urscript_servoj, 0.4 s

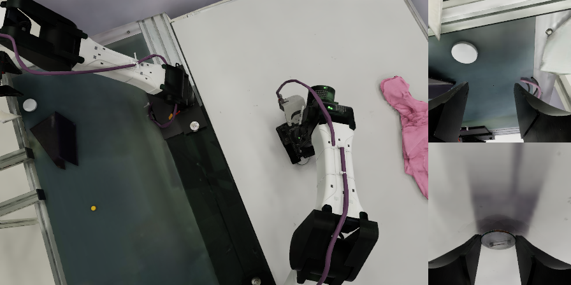R joints 58 133 108 -65 -1 -35, 242 36 22, 0 2 -100, 100 4 0, 43. L joints 156 138 129 -76 -1 -12, -411 495 68, -7 3 -100, 21 98 2, 59. Camera -28 -3 814, 8 19 -98, 93 -37 0
servoj([1.0064, 2.3157, 1.8830, -1.1358, -0.0179, -0.6109]) # right
rq_move(131) # right
servoj([2.7145, 2.4072, 2.2503, -1.3321, -0.0111, -0.2100]) # left
rq_move(84) # left

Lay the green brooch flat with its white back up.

servoj([1.0083, 2.3259, 1.8758, -1.1458, -0.0104, -0.6007]) # right
rq_move(162) # right
servoj([2.7239, 2.4364, 2.2675, -1.3657, -0.0278, -0.2141]) # left
rq_move(82) # left
